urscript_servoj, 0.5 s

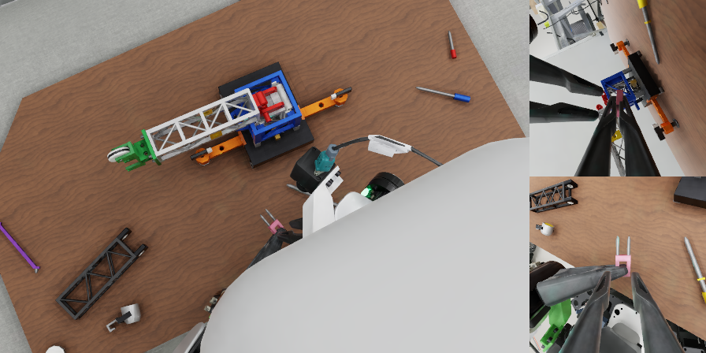R joints -3 -13 33 -30 27 -23 68, 197 -12 114, 37 51 -77, 32 -85 -41, 19. L joints -17 35 -66 -8 87 2 8, 190 8 88, 56 -78 -28, 14 41 -90, 4. Camera 151 45 817, 15 -8 -99, -45 -89 0
servoj([-0.0573, -0.2214, 0.5729, -0.5299, 0.4702, -0.4010, 1.1825]) # right
rq_move(138) # right
servoj([-0.2937, 0.6037, -1.1538, -0.1433, 1.5163, 0.0274, 0.1474]) # left
rq_move(229) # left

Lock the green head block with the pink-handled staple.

servoj([-0.0304, -0.2708, 0.5466, -0.6682, 0.4657, -0.4425, 1.2738]) # right
rq_move(140) # right
rq_move(255) # left
